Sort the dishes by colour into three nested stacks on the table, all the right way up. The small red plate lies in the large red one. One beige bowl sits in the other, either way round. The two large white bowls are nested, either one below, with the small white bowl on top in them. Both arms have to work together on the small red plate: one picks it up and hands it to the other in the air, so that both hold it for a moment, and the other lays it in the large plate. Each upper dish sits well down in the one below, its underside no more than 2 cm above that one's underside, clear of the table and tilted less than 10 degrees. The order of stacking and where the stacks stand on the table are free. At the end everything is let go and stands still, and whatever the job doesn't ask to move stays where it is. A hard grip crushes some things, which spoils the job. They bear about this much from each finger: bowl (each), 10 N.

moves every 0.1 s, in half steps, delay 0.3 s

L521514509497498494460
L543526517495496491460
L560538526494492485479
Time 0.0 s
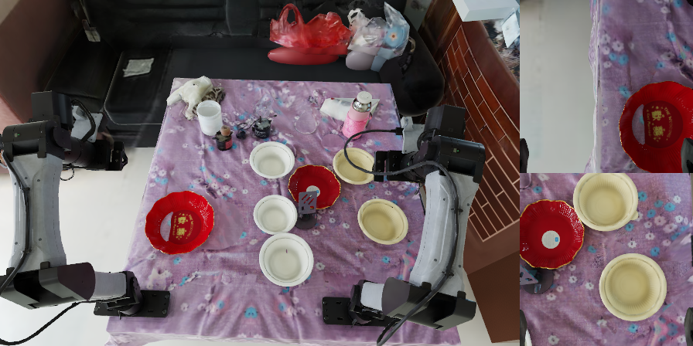C557 R580660353501588548600501497098 L403661362502589546600500497098

L566542530494486483500
L566542530491484481500
L566542530491482481500
L567542532491482481500
L568544529491482481500
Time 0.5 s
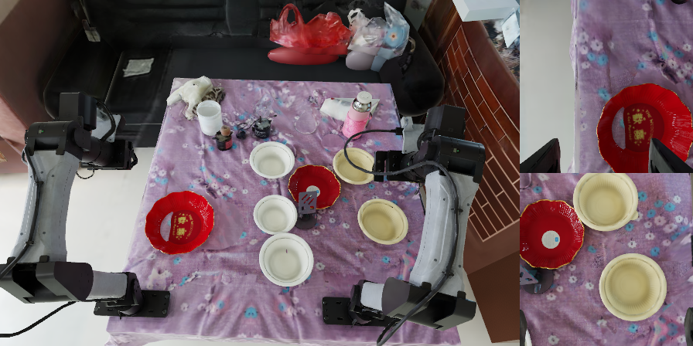C557 R580660353501588548600501497098 L415669366509590542600491497057

L549530520494484485500
L549530520494484485500
L558532525494486483500
L570542529491486479500
L551534520490488485500
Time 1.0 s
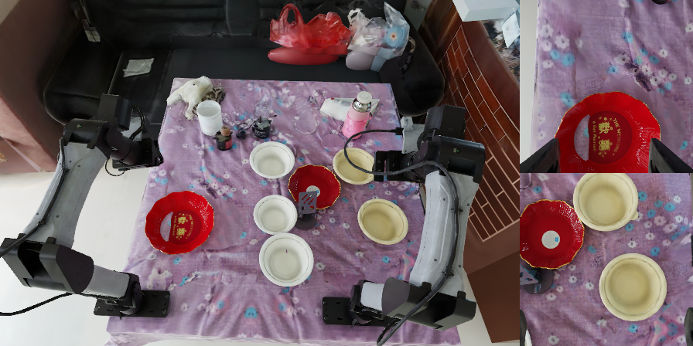C557 R580660353501588548600501497098 L427676371515591539598482505057

L555532517492488483500
L563532522493488481500
L576542526491488477500
L558536515489490481500
L558534515489490481500
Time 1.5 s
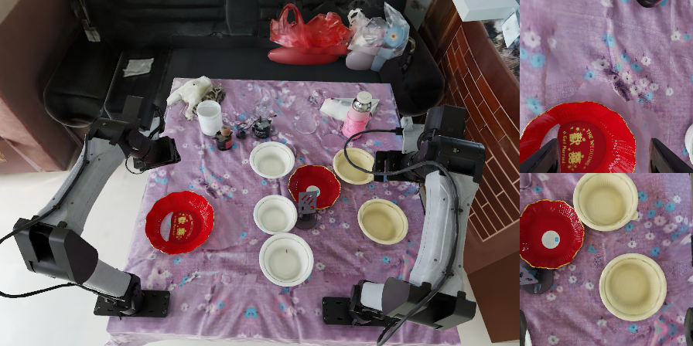C557 R580660353501588548600501497098 L438683377520591537596474511057

L565532520491490481500
L578540526489490477500
L558534515490492483500
L558534515489490481500
L565532520491490481500
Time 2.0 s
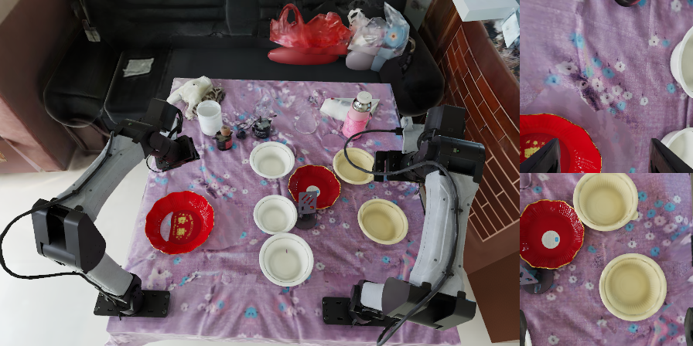C557 R580660353501588548600501497098 L451692382528590534592465517057

L578542524489490477500
L560534514488492483500
L560530514489492481500
L568526523491490479500
L580532528491490477500
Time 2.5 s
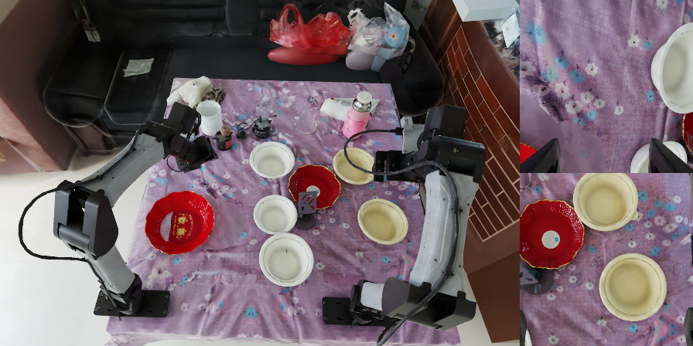C557 R580660353501588548600501497098 L462700386534589531588458524057

L563524520492492483500
L566514524493492481500
L571504533497492478500
L575508535497492478500
L568510527495494480500
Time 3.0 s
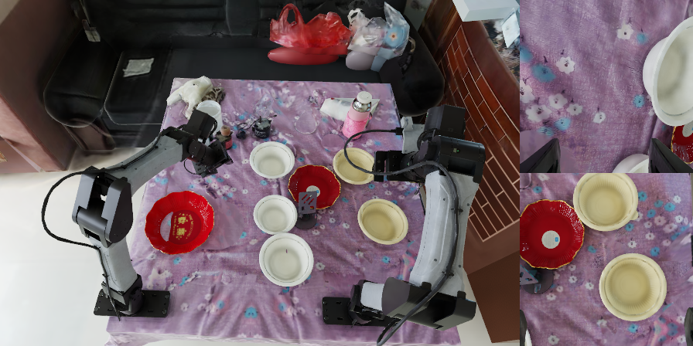C557 R580660353501588548600501497098 L472710389540588527583453531057

L560504524496494482500
L554496525498494482500
L547492522500496484500
L543490519500496486500
L539488517500498488500
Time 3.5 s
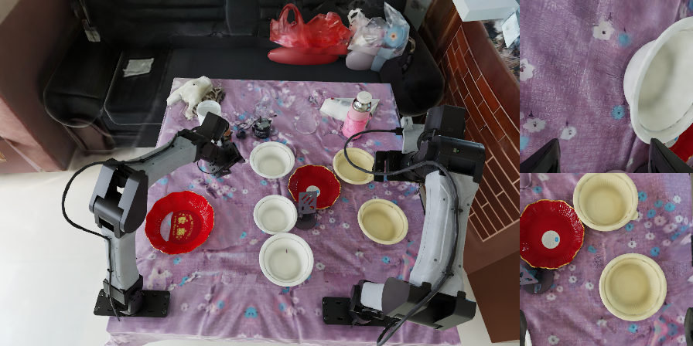C557 R580660353501588548600501497098 L482716394545585526577448536057

L537488519500498488500
L537488519502498488500
L537488517502498488500
L534488516501500490500
L530486512501500492500
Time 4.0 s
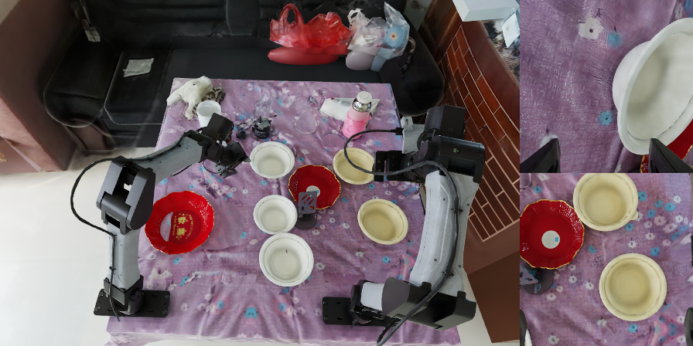C557 R580660353501588548600501497098 L485718395548584526574445539057

L524482513503502492500
L522480511503502492500
L522480511503502494500
L522482511503502494500
L520482512503502494500
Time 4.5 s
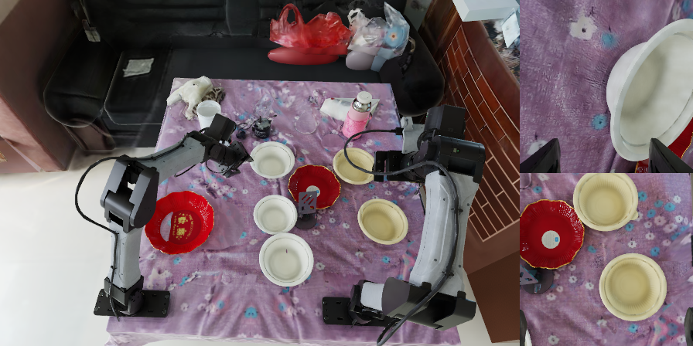C557 R580660353501588548600501497098 L487719396549583526573444540057

L515488506503502494500
L510492503
L506496501
hold
hold
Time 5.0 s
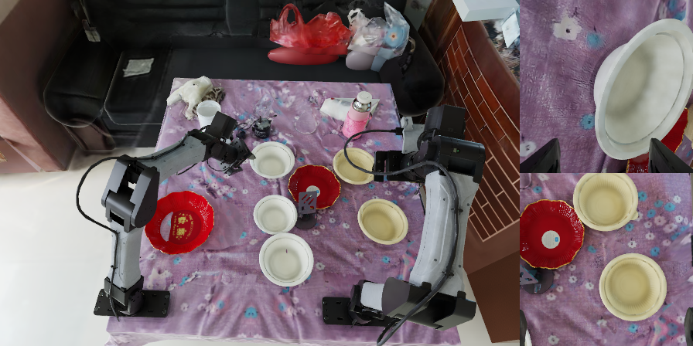C557 R580660353501588548600501497098 L489716397552581527571442539057

hold
hold
hold
hold
L506522497
L513542494
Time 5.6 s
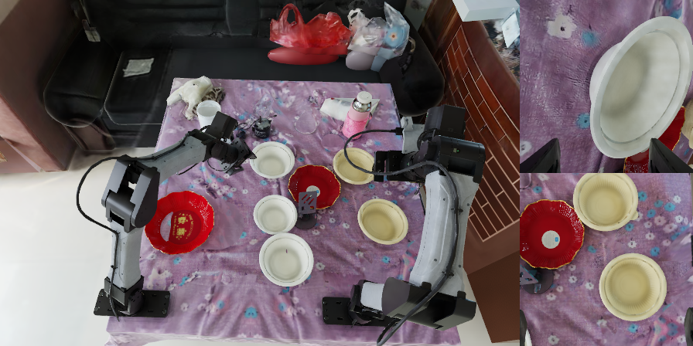C557 R580660353501588548600501497098 L490716397552581527571441539057

L507546489
L504560483491498507500
L502562488491498507500
L505560491493498507500
L499546492495498507500
L499536496495496507485
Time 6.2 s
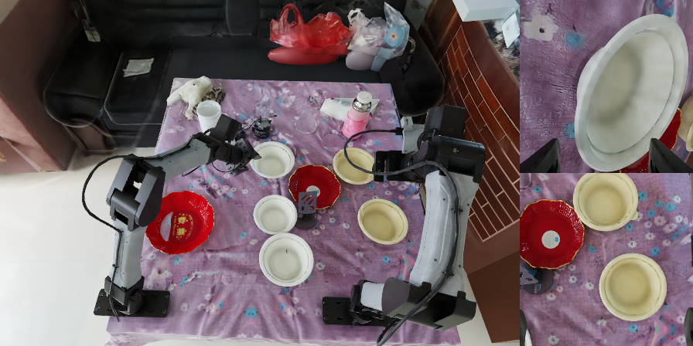C557 R580660353501588548600501497098 L495720399555579528570438536057

L500530500497496506485
L503528504499496504492
L505520507
L505514509
L505512509
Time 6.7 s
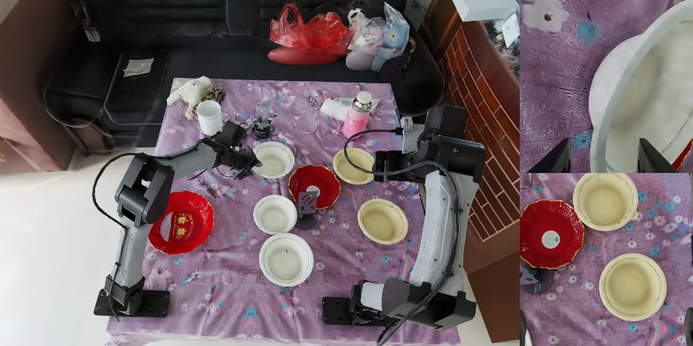C557 R580660353501588548600501497098 L496727398554580525571441538043

L503514510
L499510508
L497506506
L495504507
L495502507
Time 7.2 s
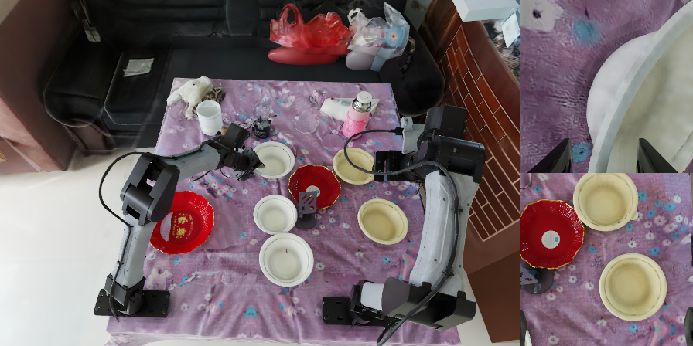C557 R580660353501588548600501497098 L499730398554580525570441539042

L495504505
L495504505
L495504505
L496504503
hold
hold
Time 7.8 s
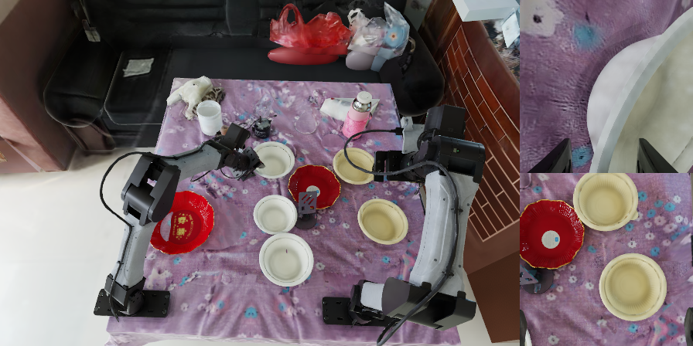C557 R580660353501588548600501497098 L498730399553581526571441539042

hold
hold
R501520510501488492460 L500498500500500500466
R501540520502474484460 L500498500500500500466
R501554524501462476479 L500476498500500500485
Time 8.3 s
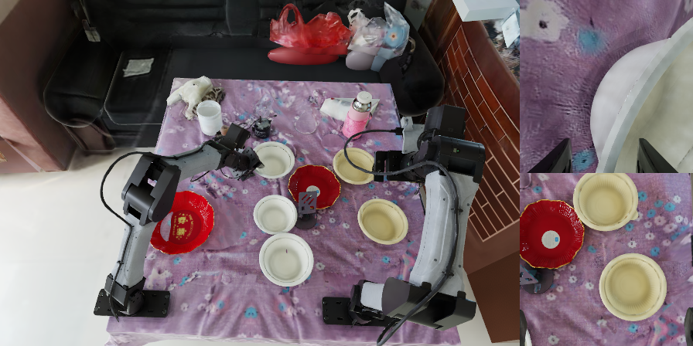C557 R580660353501588548600501497098 L498730399552581527571441539042

R497556523502454469500 L497456496
R495548521504454469500 L489436477500508500500
R494542517502456471500 L483418460504516497500
R494532513503462475500 L480404454507520495500
R494530515503464477500 L474402441509526493500
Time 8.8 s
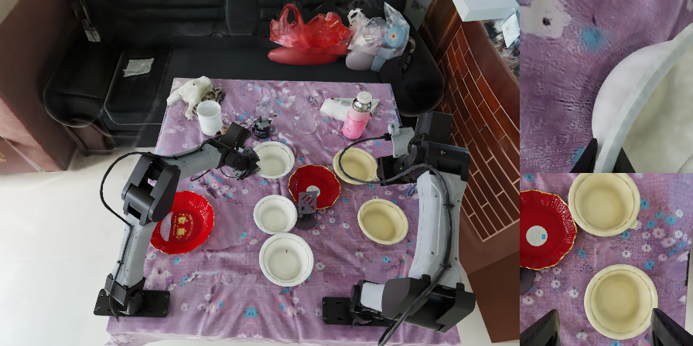C557 R581670359503587548599490512057 L497730398551583525572444541009

R494530515503466477500 L466420428503528496500
R496532515503466477500 L461438416500530498500
R495522509504472483500 L471454435501526496500
R495522509504472483500 L471454435501526496500
R494524513504470481500 L468452426501528496500
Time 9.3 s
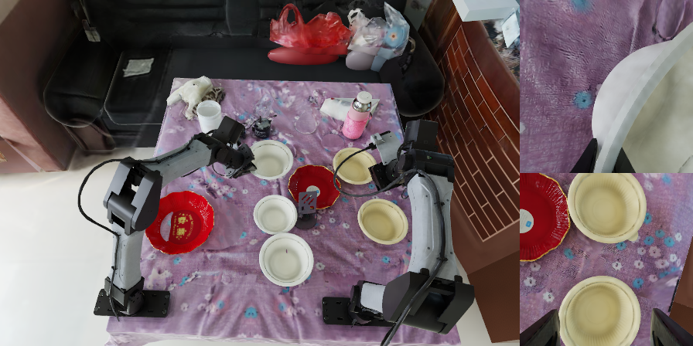C557 R581680363504587550591476535057 L493715388553582520576443531009

R492530515503468479500 L463448414499530496500
R491522511502474484500 L472452437503524494500
R493524511502474484500 L481462430503524494500
R494528517502472484500 L483478414499526496500
R494538517502468482500 L483482397497528496500
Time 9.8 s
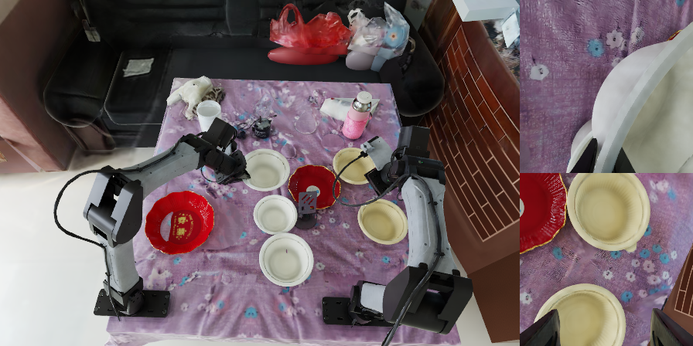C557 R581686366505586552581467548057 L489707377556582513580443520009

R494530513500474486500 L489480419499524496500
R491534511498472484500 L499484415501524494500
R492536517500470482500 L502492407499526496500
R492544519499468480500 L504496393497530496500
R491536511496474486500 L504492419499524494500
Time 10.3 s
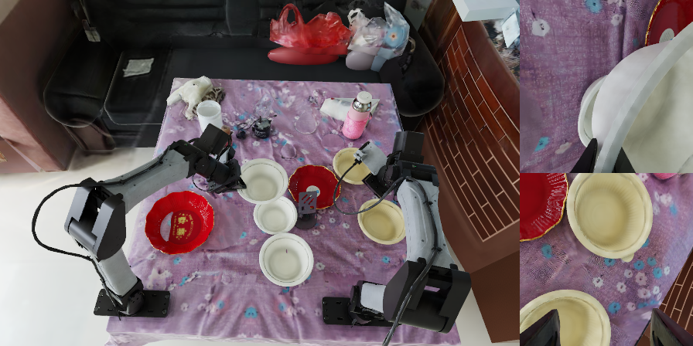C557 R581691369505584554570458558057 L487704365557582507581443511009

R491536511496474484500 L508498420499524496500
R492536517500472484500 L517504415497524496500
R492544519500468482500 L526508402497528496500
R491536511498474486500 L514504426499520496500
R491536511498472484500 L517504431499520496500
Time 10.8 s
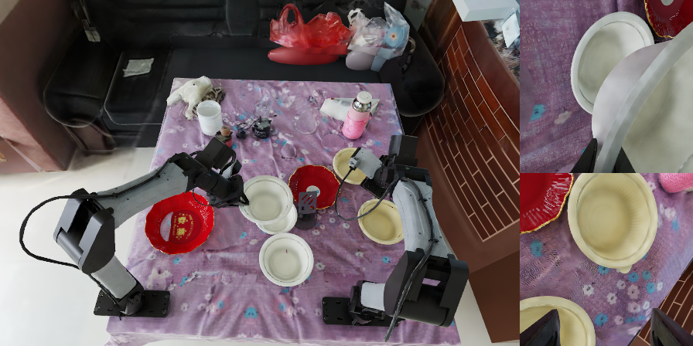C557 R581697373505583556556451567057 L491705350557582498582443499009

R490536515500470484500 L525508428499520496500
R490544517498468482500 L534512417497524496500
R489538509496474486500 L518512435496516499500
R487536512498472486500 L513516446496514501500
R488536516500470486500 L511520448494512501500
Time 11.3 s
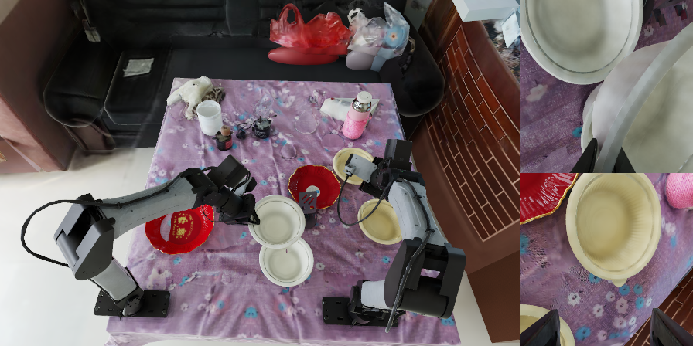C557 R582703376506582557541446573057 L498706337558581491580442487009

R488538516498470486500 L513524446494514503500
R485538510496472486500 L508528453495512505500
R485524506499478492500 L500526468495506505500
R485522506499480492500 L491518481495502505500
R487524510499480492500 L486516488495500505500
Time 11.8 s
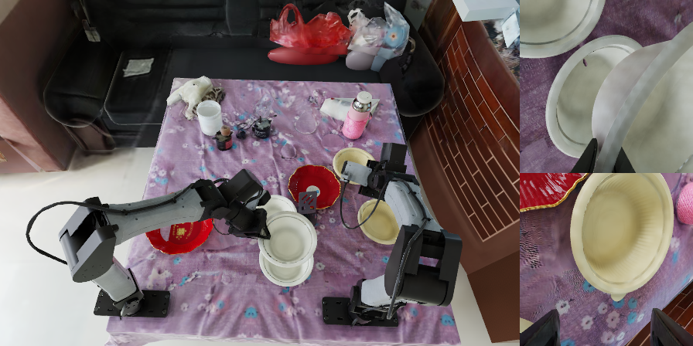C557 R582710379506582558523443579057 L505707327557580484577440477009

R487528510499480494500 L487516490
R485528506499480494500 L487516490
R485526506499480494500 L487516490
R485524506499482494500 L487516490
R485524506497482494500 L489510491
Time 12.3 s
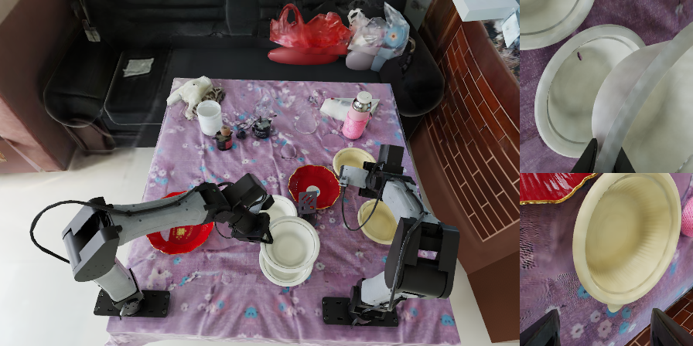C557 R582713380505581558514441580057 L506707326557580484577440477009

R484520504497486496500 L493504495
R486514504498488500500 L497500496
R486508502500490500500 L500496498
R486506502500492502500 L500496498
R488506502500494502500 L500496498
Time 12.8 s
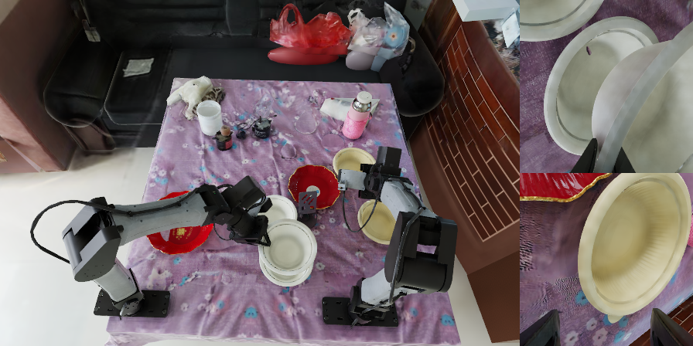C557 R582716381505581558505441581057 L504710325555581482578442478009

R488506502500494502500 L500496498
R488508500
R490506499
R494504499
hold
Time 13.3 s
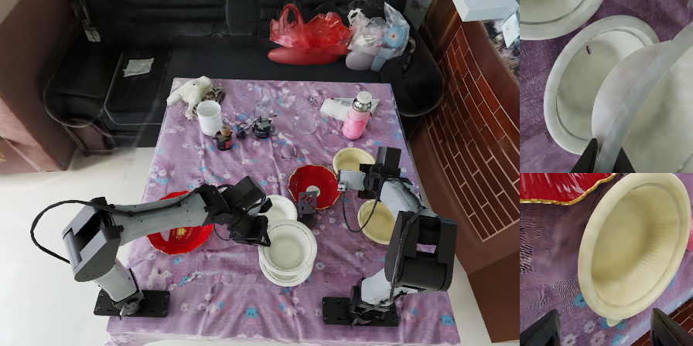C557 R581717382503581559503441581057 L504710324556581482578442478009

hold
hold
L501516496
L505536491
L507556491
L509568491
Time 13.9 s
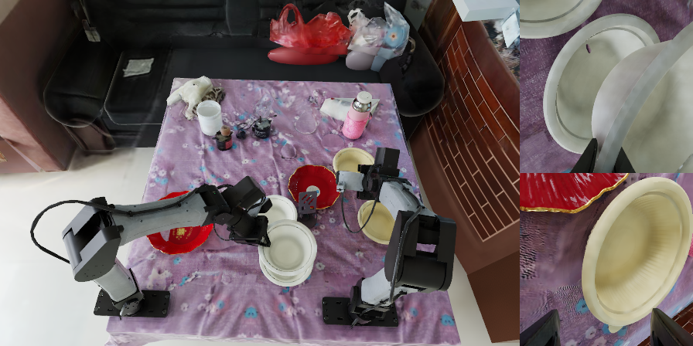C557 R580717382502581559503441581057 L504710324555581482578442478009

L503558496
L499552496499500506500
L504542499
L506534501
L502530498
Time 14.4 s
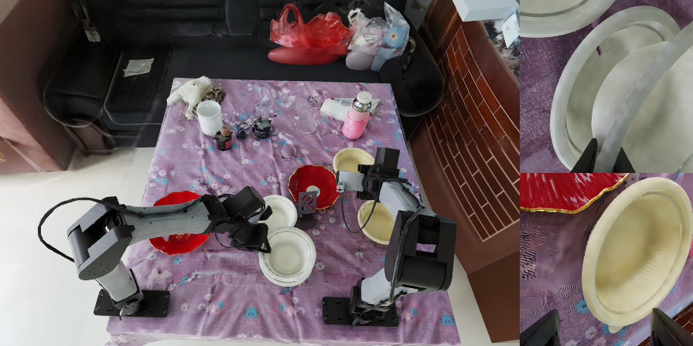C557 R580717382502581559503441581057 L505719322557580482577440477009

L502520500501498504508
L502514502500498502508
L491500505500498502505
L481486509
L473468512502500502512
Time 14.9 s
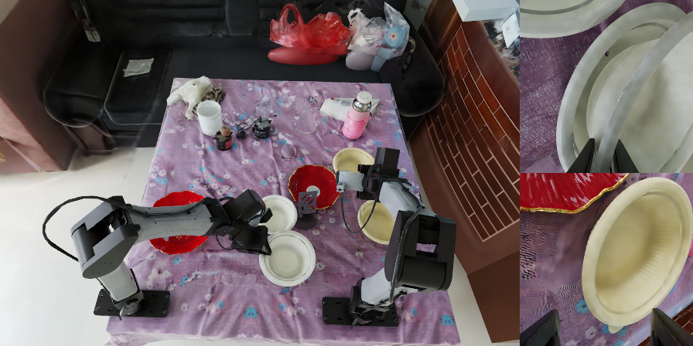C557 R580717382502581559503441581057 L505721322557580482577440477013

L472452516504500497512
L486454518507502493506
L500466516507504491500
L506478511505504493500
L508480511505502493500
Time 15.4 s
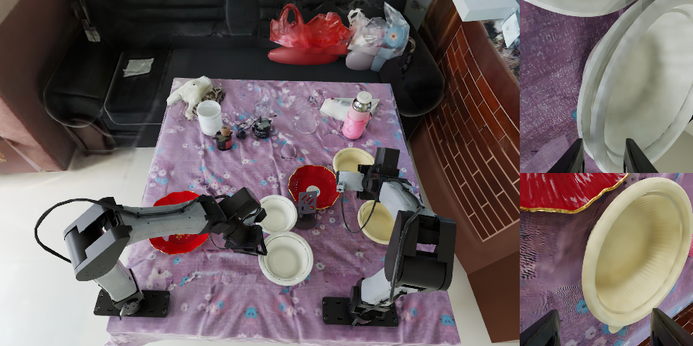C557 R580717382502581559503441581057 L499719322554582481580443480027

L508480511505502493500
L508480511505502495500
L507480509505502495500
L509480509505502495500
L509484507503500496500
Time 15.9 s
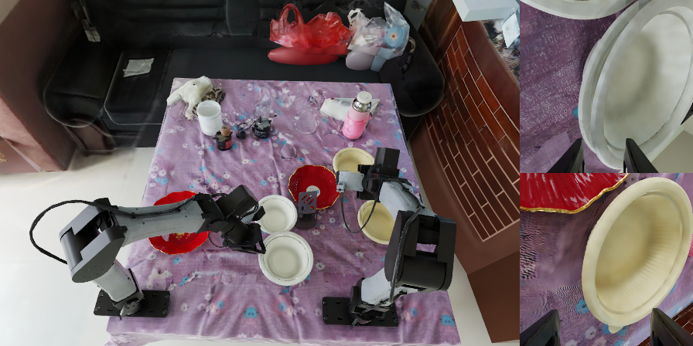C557 R580717382502581559503441581057 L499718322554582481579443479027

L504492503
hold
hold
hold
R500520500 L495484507
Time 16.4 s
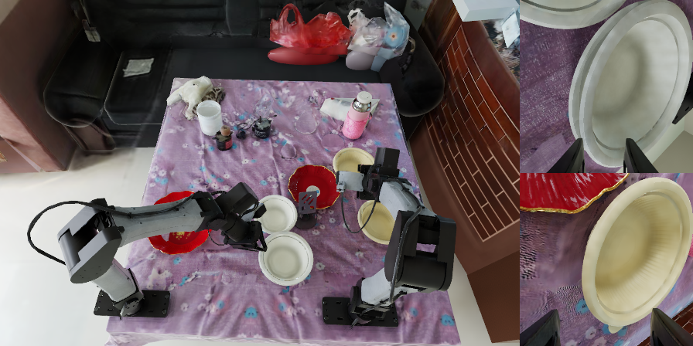C557 R580717382502581559503441581057 L500716323556581482578441477027

R498540500 L487468512
R497552504 L491452521502496498529
R497546506 L497448523503496496529
R500532512 L500454518502498498514
R502522512 L498466514
R504520512498502502485 L499482508
R504516512498502502485 L501494504
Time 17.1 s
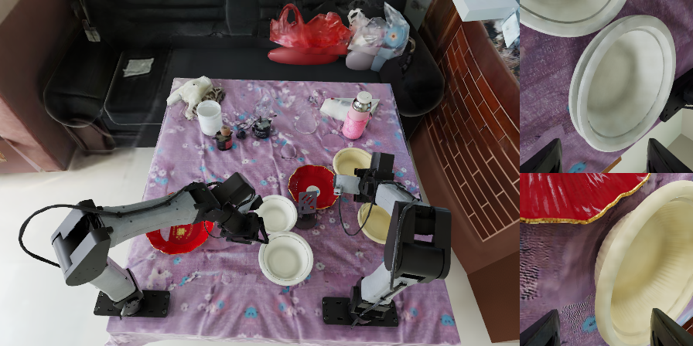C557 R580725383502581559502441581057 L498708327556581483579442479055

R502512516500502502493
R503506520
R503502522
R503500524
R503496524
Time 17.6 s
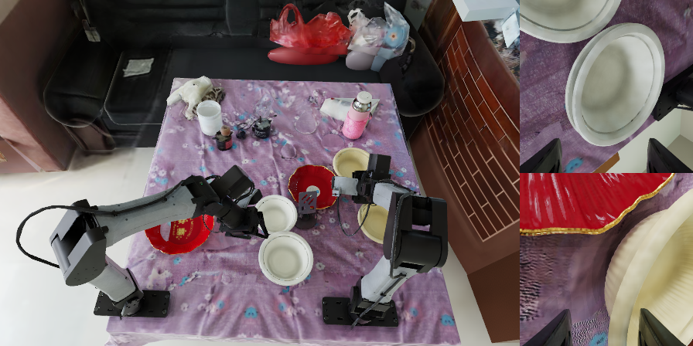C557 R580730385502582557502443582042 L498705328556581484579442479055

R503490524
R503484524506502499500
R503482522506502499500
R503480522506502499500
R505480522506504501500
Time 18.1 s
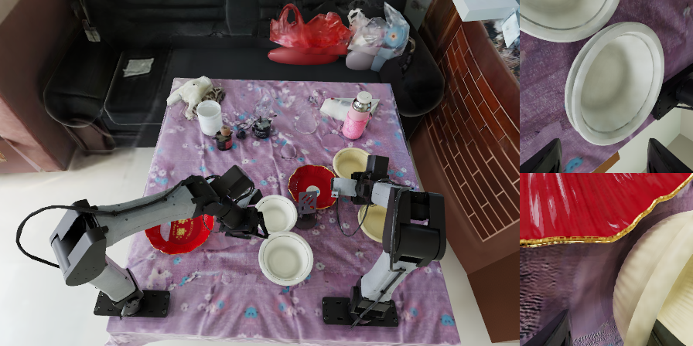C557 R580733385502583556502444583042 L498705328556581483578442479055

R505480522506504501500
R505484520506504501500
R504490512
R503496506
R503498504
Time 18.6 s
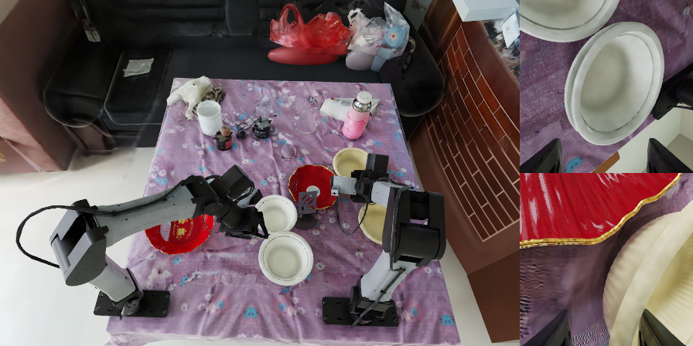C557 R580731387502581558502442581042 L498705328556581483578442479055

hold
hold
hold
hold
R501498494
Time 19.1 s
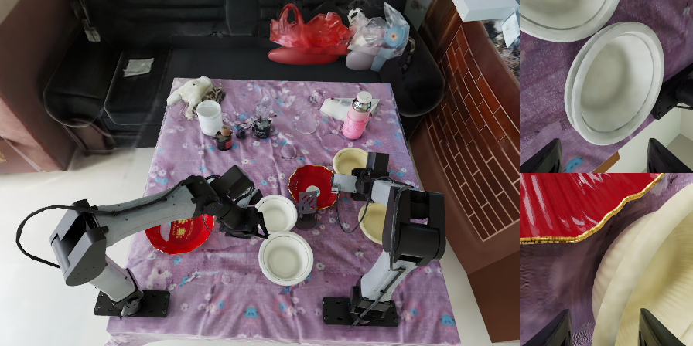C557 R580731388502581559503441581042 L498705328556581483578442479055

R500498488
R500498486
R500498486
R502498486
R500498486
R500498486
R500498486
R501500490
R499502494
R499502496
R500502498
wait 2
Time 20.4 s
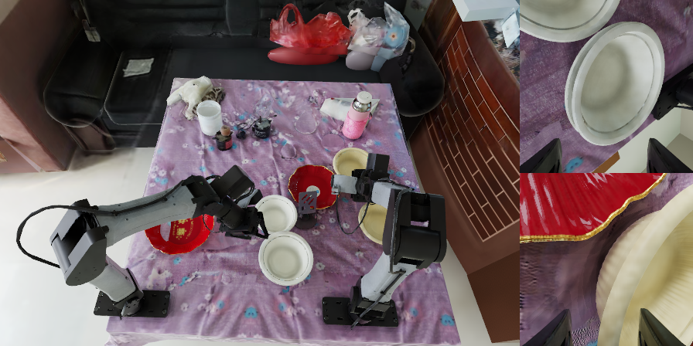C557 R580730387502581559503441581042 L498705328556581483578442479055

hold
hold
R500500500500498500466
R500500500500498500466
R500500500500498500486
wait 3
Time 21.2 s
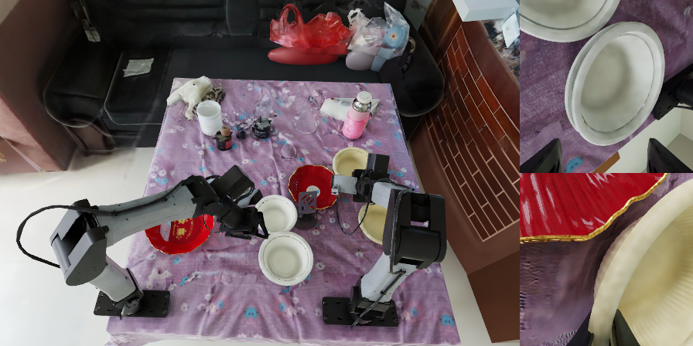C557 R580730386502581559503441581009 L498705328556581483578442479055

R500478498
R499454496
R502428488500508500500 L498508512500496500500
R507406491506516497500 L497514525500492500500
R512394496512524496500 L494520533500490502500
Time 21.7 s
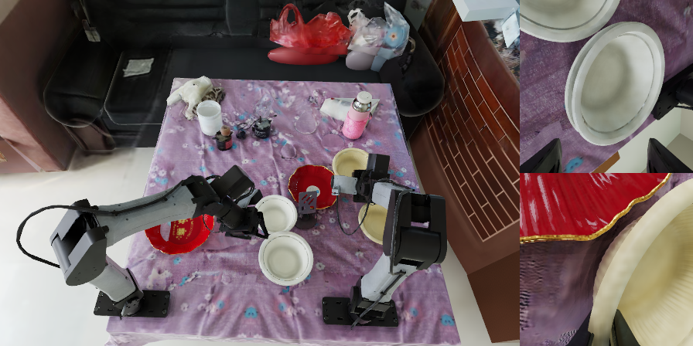C557 R579730384501583556503444583009 L498705328556581483578442479055

R518406482512530496500 L494526543500488502500
R517424461510532497500 L491530554500486502500
R515438446508532497500 L490532560502486502500
R512466456504526497500 L494524543502490502500
R511492444498526500500 L494522545504490501500
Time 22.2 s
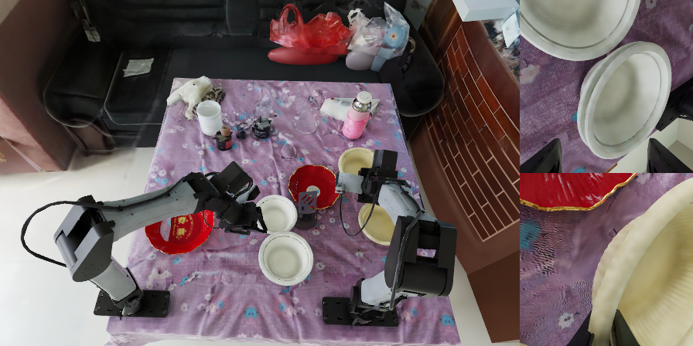C557 R581714376508582557511443581009 L497709335556582486580442485055

R511508430496528501500 L495524553504488501500
R511508414496532501500 L492528566504486501500
R512500438500526498500 L493524551504490501500
R514502440500528498500 L494520545506490501500
R513508432498528498500 L496518545506492501500
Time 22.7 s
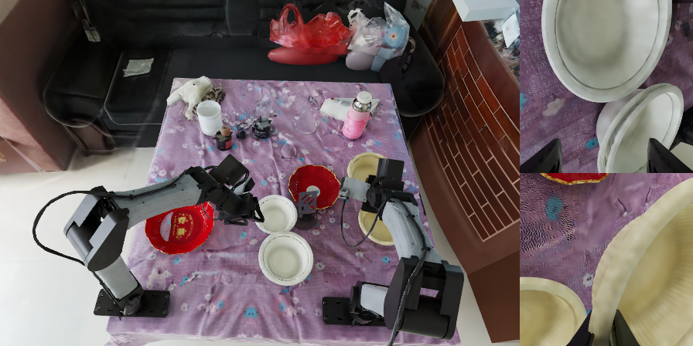C557 R582709363516581556522441578009 L495714345556582490582443493055

R514510426498528500500 L494518545506490503500
R514506438500526500500 L493518541504492503500
R514510450498524498500 L496512529506494503500
R513514458498522498500 L500504518506496501500
R513514464498520498500 L502502512506498501500
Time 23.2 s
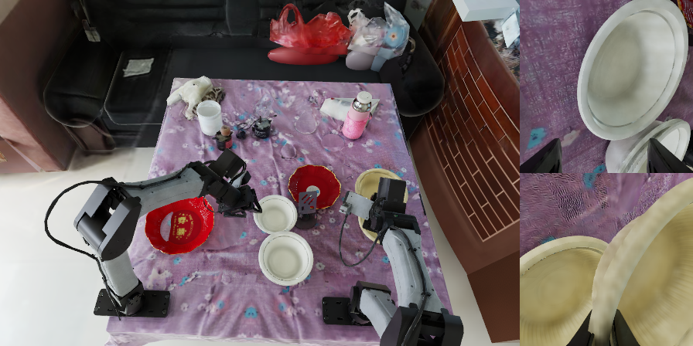C557 R583709349523580555532440574009 L493719353555583494583444498055

R512512470498516498500 L499502508
R511510474496514499500 L501502508
R509512477496514499500 L501502508
R509512477496514499500 L499502506
R509512477496514499500
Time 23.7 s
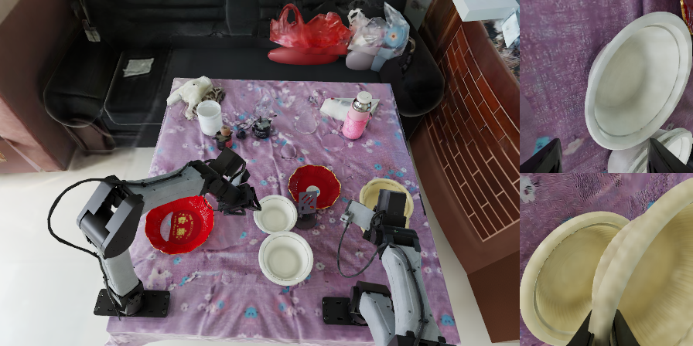C557 R584710343527580553537440571009 L493719355556583495583444498055

R509510479496512501500
R508508485496510499500
R507506491496508499500
R507506493496508499500
R507506493496508499500
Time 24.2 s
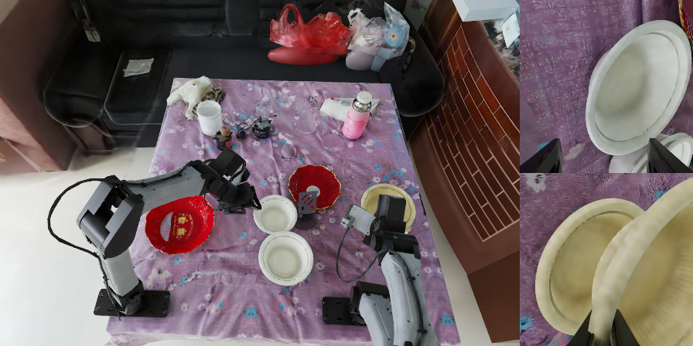C557 R585711340529580552540440569009 L493719356555584497583445498055

R507506493496508499500
R507506493496506499500
R505506495
R504506497
R502506498
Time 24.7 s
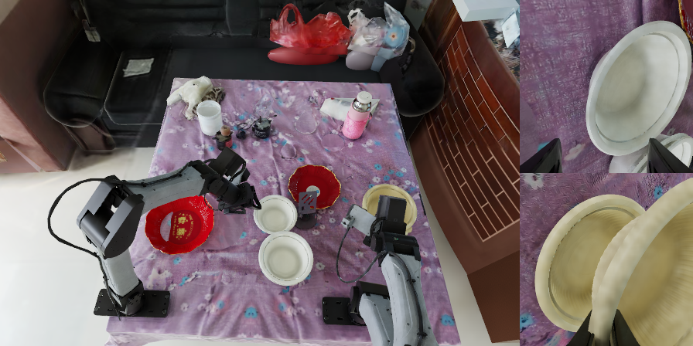C557 R585711339531580552541439568009 L493719356555584497584445498055

hold
hold
hold
hold
R502518498
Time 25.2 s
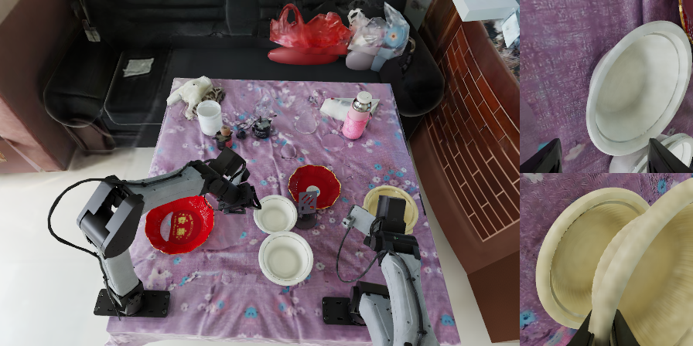C557 R586712339532580551542440568009 L493719356555584497584445498055

R507536495
R508550497
R506554501
R503546504
R501538504
R499518506
R499504506
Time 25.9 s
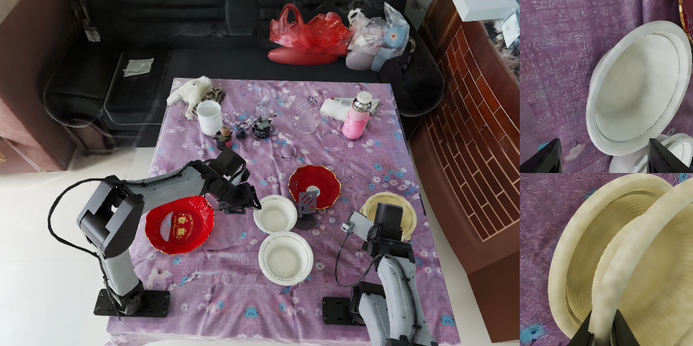C557 R588721337533580550543440568009 L493719356555584497584445498055

R499496506504496501508
R497494508504496501508
R492480499504496501500
R484466488504494499500
R482452484504496499511
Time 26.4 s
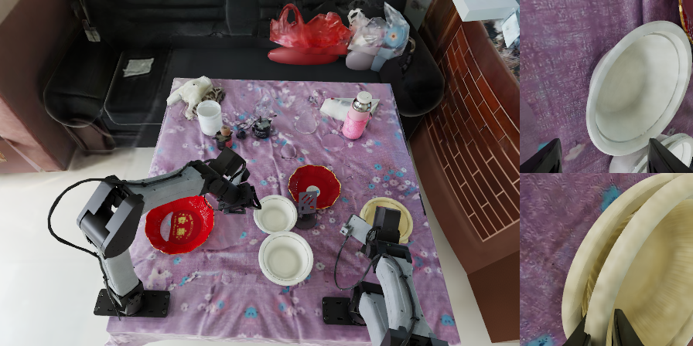C557 R588725337533581549543441568016 L493719356555584497584445498055

R483434494510496499511
R491438509512498498506
R496452517514500498500
R500464518512502498500
R500468516510502499500
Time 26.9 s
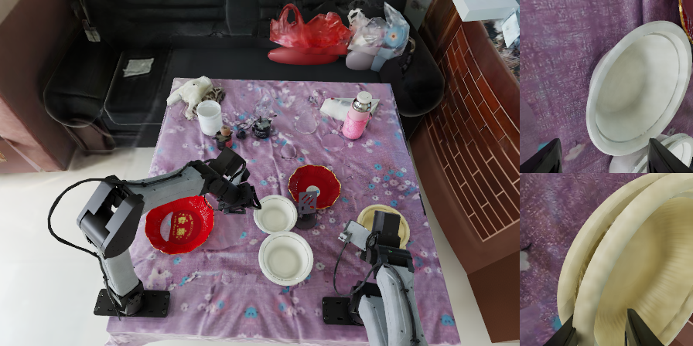C557 R585721331531583547542444571027 L493719356555584497584445498055

R500468516510500499500
R500468516510500499500
R502474512508500499500
R501484508
R501492504
